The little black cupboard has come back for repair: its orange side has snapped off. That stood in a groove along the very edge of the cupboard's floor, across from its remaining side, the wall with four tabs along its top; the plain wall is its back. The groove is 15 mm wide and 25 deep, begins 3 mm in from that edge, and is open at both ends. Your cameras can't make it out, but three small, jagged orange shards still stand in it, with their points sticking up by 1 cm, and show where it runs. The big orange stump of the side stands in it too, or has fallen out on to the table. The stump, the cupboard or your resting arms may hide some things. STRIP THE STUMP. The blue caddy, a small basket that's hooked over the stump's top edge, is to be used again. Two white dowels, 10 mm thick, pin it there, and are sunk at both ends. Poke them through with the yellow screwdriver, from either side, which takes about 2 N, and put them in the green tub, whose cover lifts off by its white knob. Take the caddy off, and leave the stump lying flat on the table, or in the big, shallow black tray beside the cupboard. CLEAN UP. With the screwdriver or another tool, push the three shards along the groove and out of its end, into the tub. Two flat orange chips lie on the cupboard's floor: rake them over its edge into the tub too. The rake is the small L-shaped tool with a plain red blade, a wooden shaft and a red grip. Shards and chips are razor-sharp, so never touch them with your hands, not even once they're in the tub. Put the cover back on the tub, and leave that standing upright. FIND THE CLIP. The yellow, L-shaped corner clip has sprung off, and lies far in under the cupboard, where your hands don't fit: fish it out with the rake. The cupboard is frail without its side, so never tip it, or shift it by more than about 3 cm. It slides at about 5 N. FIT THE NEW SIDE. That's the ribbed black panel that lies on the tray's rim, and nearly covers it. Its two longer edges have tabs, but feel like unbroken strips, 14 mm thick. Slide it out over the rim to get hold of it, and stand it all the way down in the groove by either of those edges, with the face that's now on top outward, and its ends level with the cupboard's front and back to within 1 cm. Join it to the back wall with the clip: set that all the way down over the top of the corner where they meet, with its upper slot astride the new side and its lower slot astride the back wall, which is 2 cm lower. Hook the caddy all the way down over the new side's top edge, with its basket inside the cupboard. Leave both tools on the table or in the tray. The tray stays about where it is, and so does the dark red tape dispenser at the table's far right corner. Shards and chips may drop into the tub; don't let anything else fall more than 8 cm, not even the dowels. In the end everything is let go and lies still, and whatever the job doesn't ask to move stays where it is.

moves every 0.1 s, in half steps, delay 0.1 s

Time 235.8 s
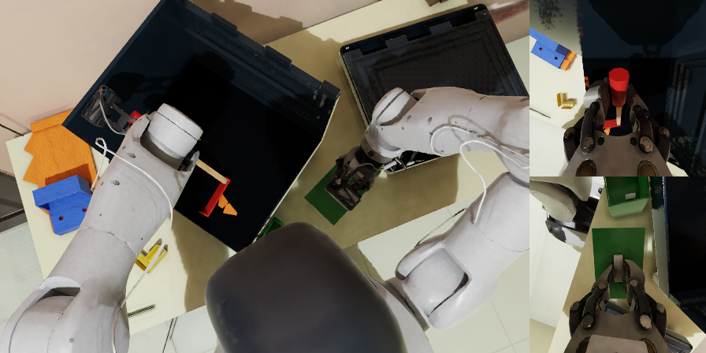C580 R542759290464585460428502569015e592637284 L440728318464586537556489582027e444637227

L536514478496504492490
L549518472494506492490e530480493
L547516471494506492490e538478491
L541512471494506494490
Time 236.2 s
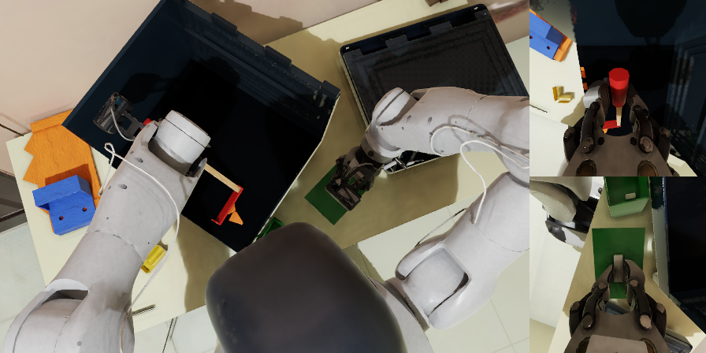C580 R542759290464585460428502569015e592637284 L447731315470589535558488581027e446635226

L541514471494504492490
L544514474494504492490
L542512474494504492490e532486493
L540512475496504492490e536484493
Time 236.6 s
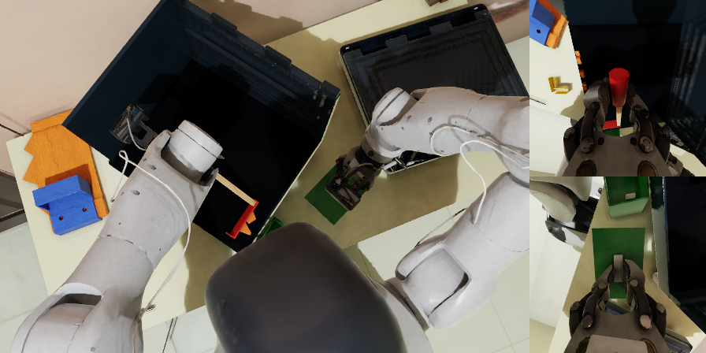C580 R542759290464585460428502569015e592637284 L456734309476592532559488579027e450633225

L531512474495504496490
L529512476495502496490
L535512477496502494490
L529508482e523492495
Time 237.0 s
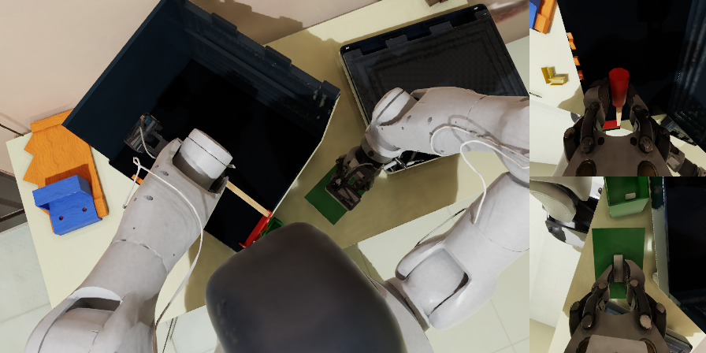C580 R542759290464585460428502569015e592637284 L462736304480594530560488579027e454631223

L521506486497502497490e525490495
L507502490
L499502496
hold
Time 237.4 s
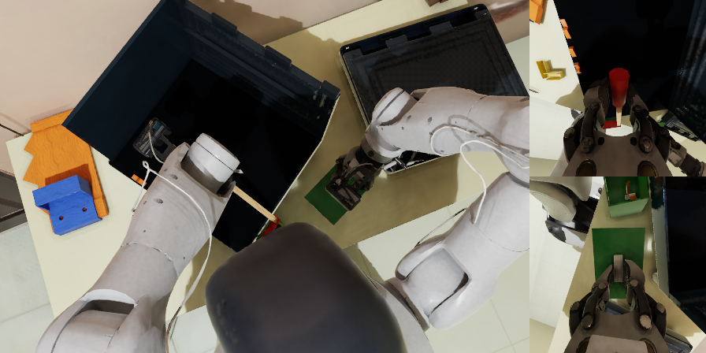C580 R542759290464585460428502569015e592637284 L466737302483594528561488578027e457630223

hold
hold
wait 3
L468474483501490498490
L435448468499482496490
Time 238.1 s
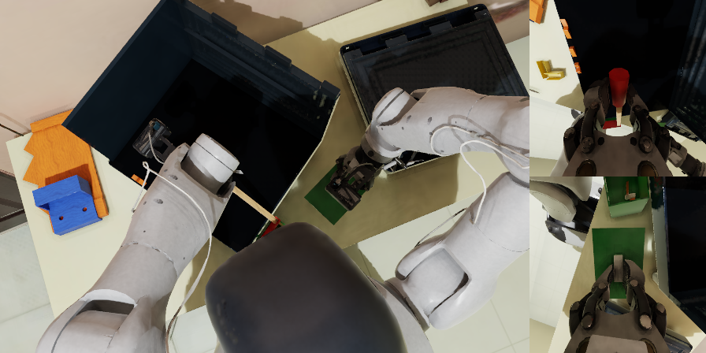C580 R542759290464585460428502569015e592637284 L465737301483594528560488579027e456629221

L400462445501466492490
L388494424501456490490
L381512407497452491490
L382510410497452489490
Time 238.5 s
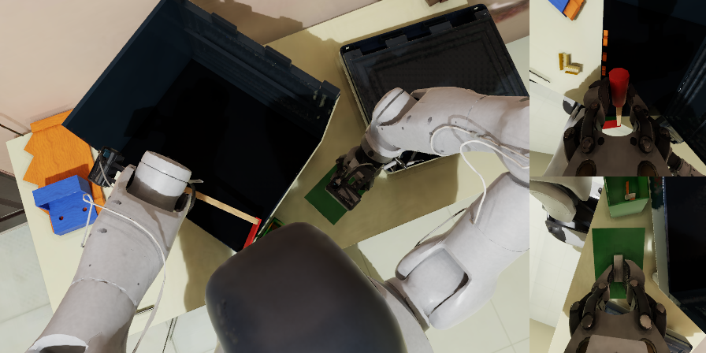C580 R542759290464585460428502569015e592637284 L446732289482596523538485591027e448625211

L383508412497452489490
L383510412497452489490e465494447
L383510412497452489490e468498450
L383510412499452489490
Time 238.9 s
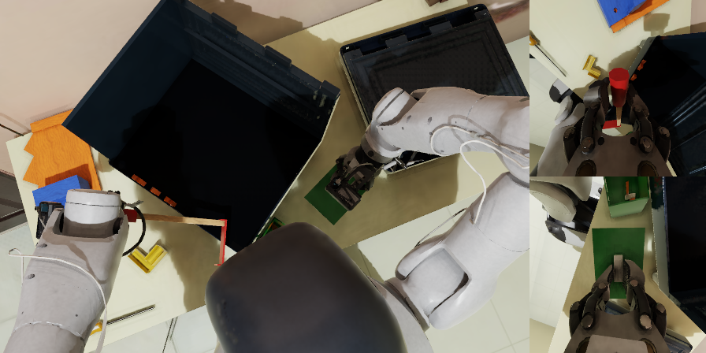C580 R542759290464585460428502569015e592637284 L423734272483597515505486599027e440624200

L385514413499452489490
L390518412498450487490
L409546418503448484490
L425572426507446483490e456526488
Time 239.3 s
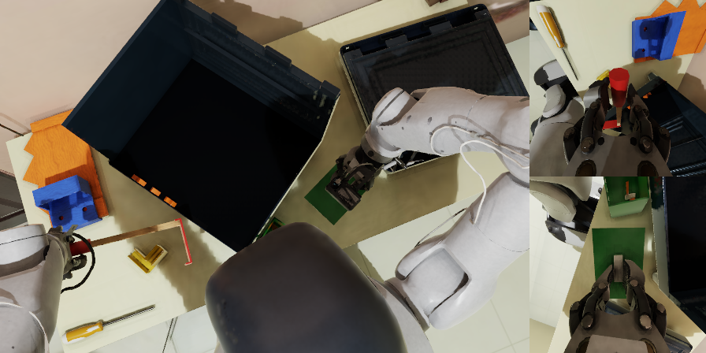C580 R542759290464585460428502569015e592637284 L398739253488599510465486593027e430627191

L449602425509446480490e445538495
L458614428511444480490
L468612435511450480490
L475602441508456482490
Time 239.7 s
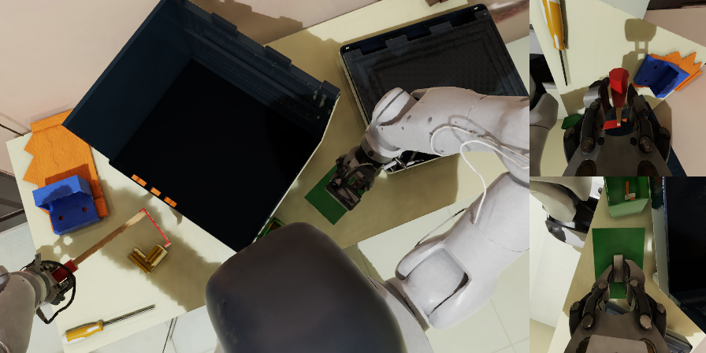C580 R542759290464585460428502569015e592637284 L389757242496599515435486575027e420634189

L490586472506470489490
L506578496504482495490e453558495
L518570516502490494490e456560500
L522568524502492494490
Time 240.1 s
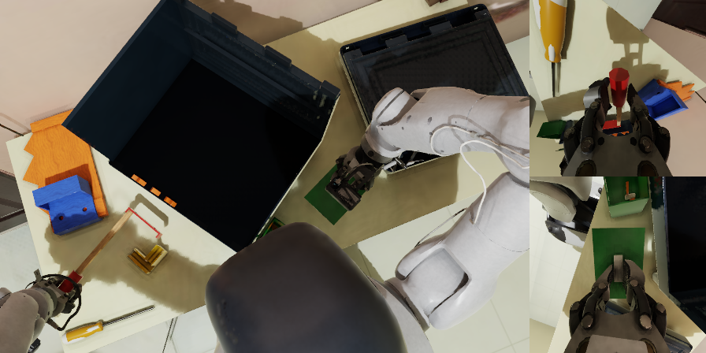C580 R542759290464585460428502569015e592637284 L388774237498598518421488560027e410645188

L521560528503494499490
L520556521501496498490e471554505
L516542516e474548490
L510528514503496499490
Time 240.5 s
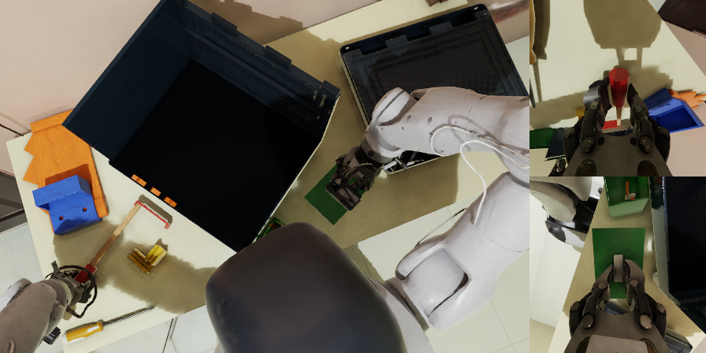C580 R542759290464585460428502569015e592637284 L391786241499598519418488557027e404655190

L505512510502498501518
L503504503500500500518
L501500503500500500515
hold
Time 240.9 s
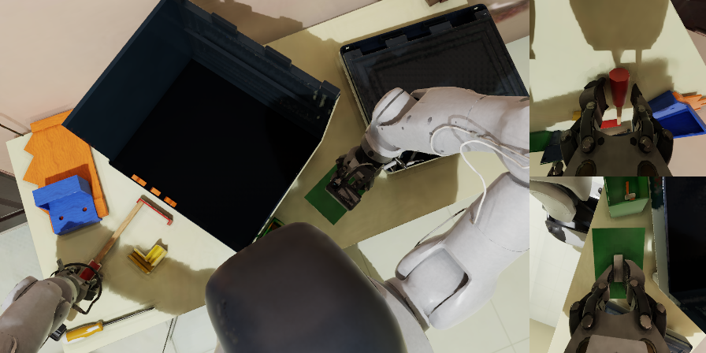C580 R542759290464585460428502569015e592637284 L392788243499598519418488556041e403658190

Le496504492
Le496504492
hold
hold
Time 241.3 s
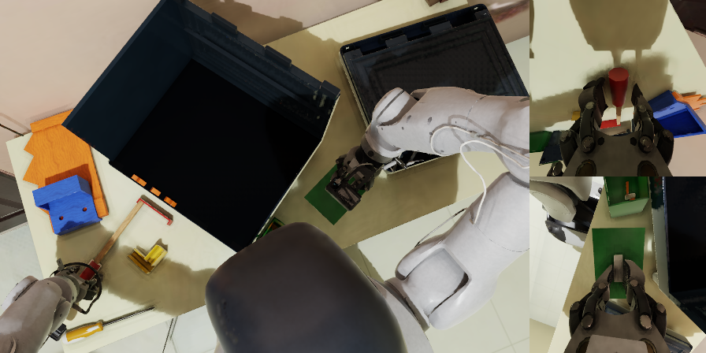C580 R542759290464585460428502569015e592637284 L392788243499598520418488555043e403658188

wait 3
L499446483501504498507
L498394466499508497507
L488394439500528494505
L486420413499548491500e527466395
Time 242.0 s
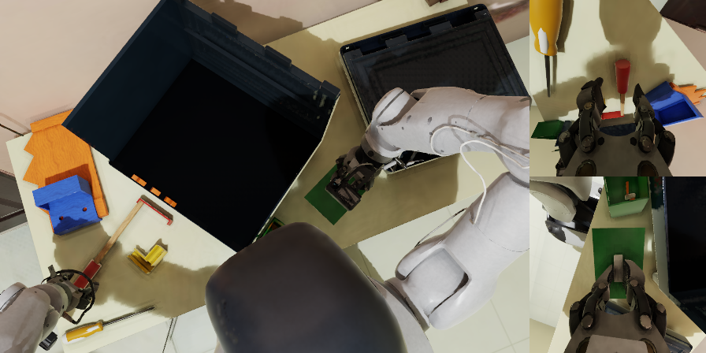C580 R542759290464585460428502569015e592637284 L393776237503598518422491562049e405652180

L483464402495548490500e514494416
L486490418497542489500
L487514429497536491500
L489526438498530493500e494510500
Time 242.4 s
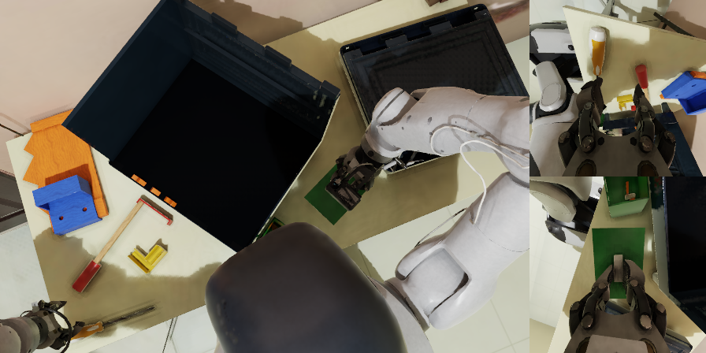C580 R542759290464585460428502569015e592637284 L391770219516598511448499585049e408649166

L494528448498524493500e493506515
L495528450496520494500
L496520467497514497500
L499514479497508497500
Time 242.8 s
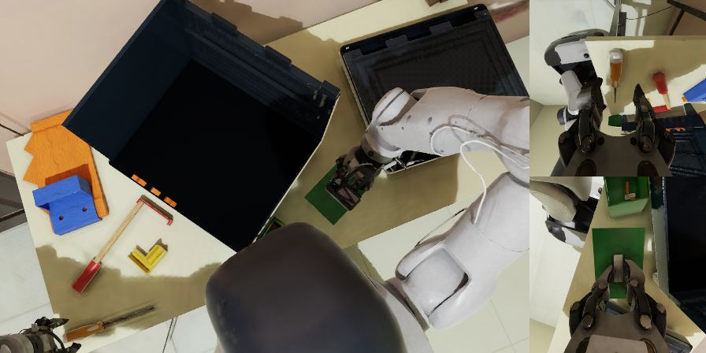C580 R542759290464585460428502569015e592637284 L390775210522597507464502593049e407651166

L499506491
hold
hold
hold
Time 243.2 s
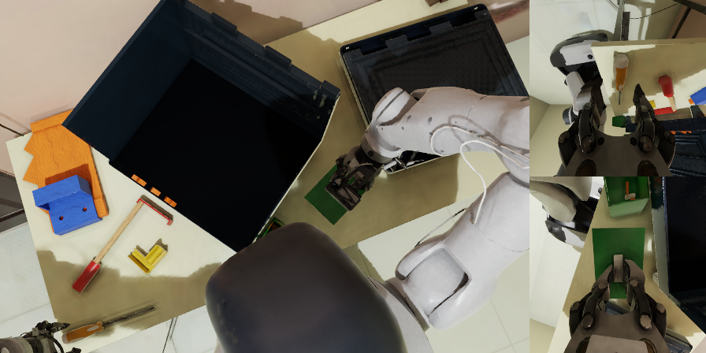C580 R542759290464585460428502569015e592637284 L390776208523597505466503594049e406653167

hold
L505524504500504500500
L510548507
L515554507
L513548504500502500500
L508532502
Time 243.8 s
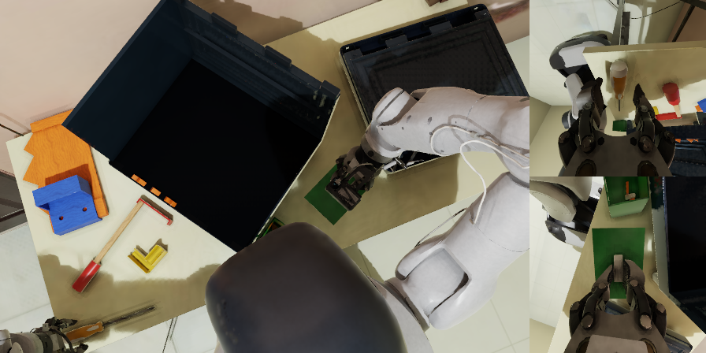C580 R542759290464585460428502569015e592637284 L391784209523597505468503595049e403658167

L506520500
L502510501502500501460
L502504501500500500460
L501500498500500500462
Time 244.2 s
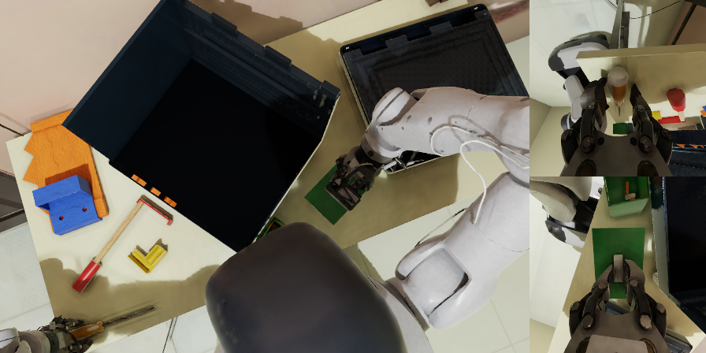C580 R542759290464585460428502569015e592637284 L392788209523597505468502595032e402661167

L500500500500500500474
L500500500500500500474
L500500500500500500474
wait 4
L501450511505506504490
L503400522510512507490
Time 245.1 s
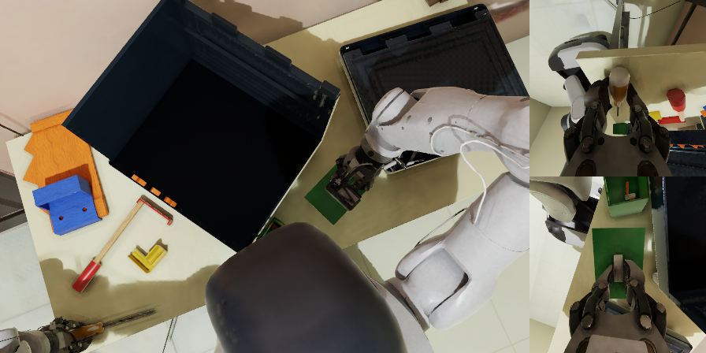C580 R542759290464585460428502569015e592637284 L393787209523597505469502595026e403660166

L503388556522528522490
L508406574534540532490
L518414581538546533490
L517414579536546533490e554442484
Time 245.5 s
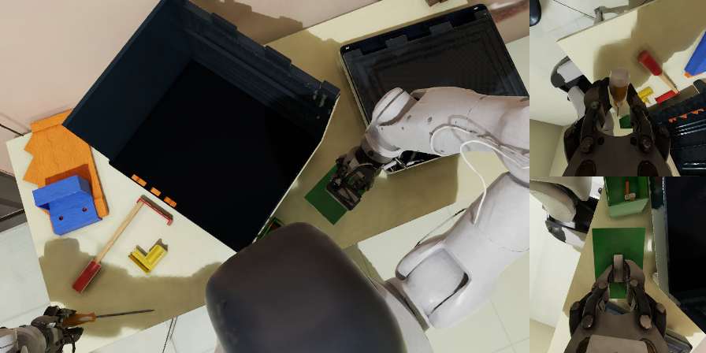C580 R542759290464585460428502569015e592637284 L394766223507597523497478597026e413644163

L516414581537546535490e551450485
L515416578537546535490
L517416579536546533490
L514414580536544533490
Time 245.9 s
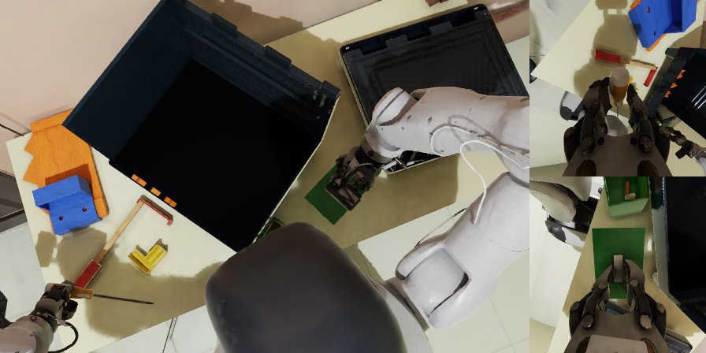C580 R542759290464585460428502569015e592637284 L397751237497590544531459585026e421637160

L517420583538544533490
L521426585538546533490
L529440587538546533490e491506503
L532452590538546533490e476514515
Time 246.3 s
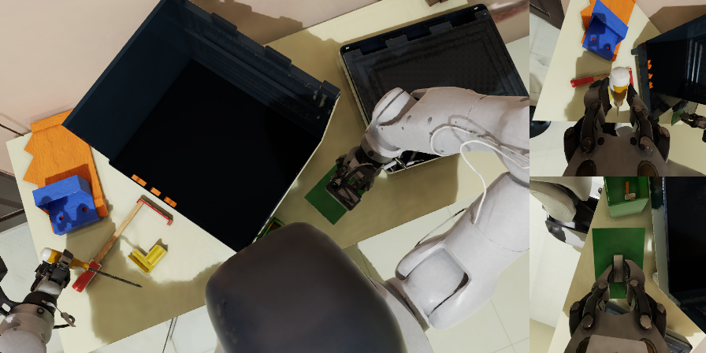C580 R542759290464585460428502569015e592637284 L400735254496573568567451556026e423636156

L537466588536546533490
L534466589538546531490
L536466591536546531490
L534466591536544531490
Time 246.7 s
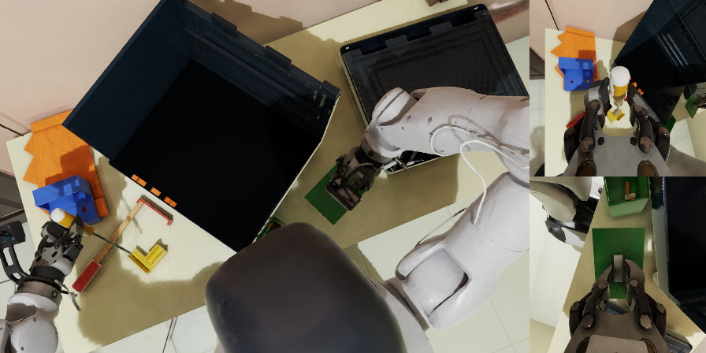C580 R542759290464585460428502569015e592637284 L408727275509550586592464512026e414643161

L531468586535540528490
L528472576532538525490
L525476567526534523490
L521480559523528520490
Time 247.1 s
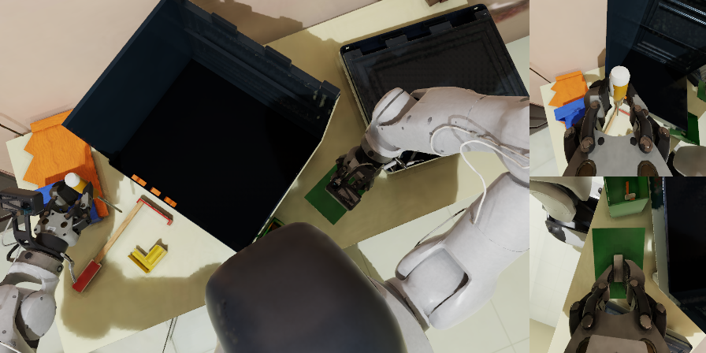C580 R542759290464585460428502569015e592637284 L413721289524534591597481482026e407651169

L518486548518524516490
L515488538515520513490
L510492528511512510490
L508494520508508507490
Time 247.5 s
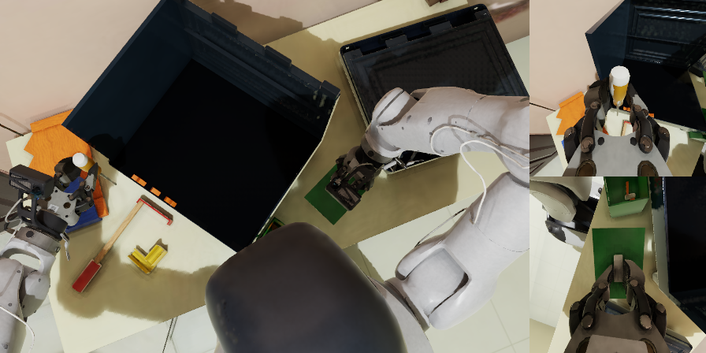C580 R542759290464585460428502569015e592637284 L416717298535526590594495465026e404653178

L505498510503504503490
L503498505
hold
hold
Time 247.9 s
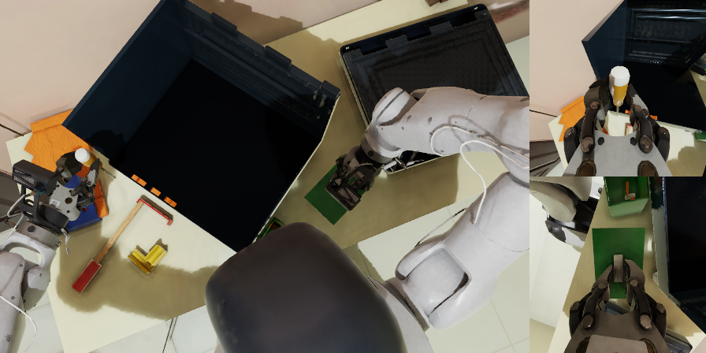C580 R542759290464585460428502569015e592637284 L417717300536524590593498463026e404654181

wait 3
L510500516499500497490
L517502531497500495490
L518504529
L513504519499502497490
L506502508
